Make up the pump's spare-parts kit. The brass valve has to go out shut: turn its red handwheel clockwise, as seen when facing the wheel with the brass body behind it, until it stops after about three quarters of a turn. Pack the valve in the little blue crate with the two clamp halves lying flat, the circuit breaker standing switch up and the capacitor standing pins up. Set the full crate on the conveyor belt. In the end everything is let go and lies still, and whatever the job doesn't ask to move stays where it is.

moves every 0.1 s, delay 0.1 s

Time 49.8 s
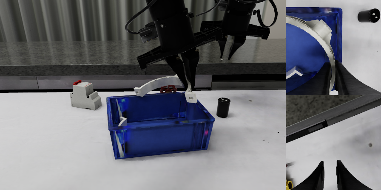C522 R556529389506590542594510466012 L522532347532594515594466511006

L501495500
hold
hold
hold
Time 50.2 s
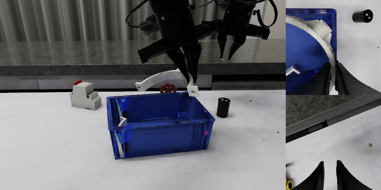C522 R556529389506590542594510466012 L522531347532593515593466510006

L501507499499501500496
L501513498499503501496
L502525498497503503495
L502535499496503504496
L502543500496502505496
L502544500496502505496
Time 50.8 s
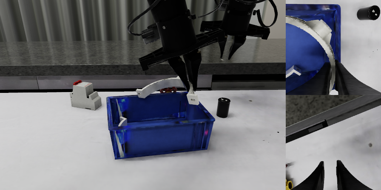C522 R556529389506590542594510466012 L522537346530595512594468510006

L503536501497502504496
L503530502498502503496
L502524503499502502496
L500521502499502502496
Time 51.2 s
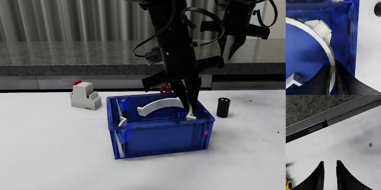C522 R556529389506590542594510466012 L523547346526596508596473510006

L500515502
L501510502
L501506502
L500504502
